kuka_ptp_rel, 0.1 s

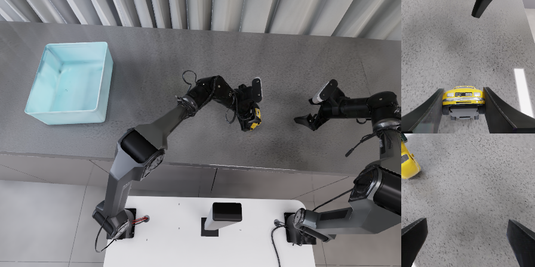R joints -25 95 -69 41 66 -91, 359 -317 96, 40 48 -78, 77 -63 1, 91. L joints -42 125 -110 -44 55 67, 342 -143 98, 2 -72 -69, -100 -2 -1, 42. Camera -36 33 751, 42 1 -91, 2 -100 0

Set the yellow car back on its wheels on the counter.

R: PTP_REL {A1 2.09, A2 0.04, A3 -0.23, A4 -0.04, A5 0.23, A6 0.13}
R: GRIP(91.3)
L: PTP_REL {A1 0.34, A2 -0.44, A3 0.72, A4 -0.20, A5 0.06, A6 0.54}
L: GRIP(33.1)
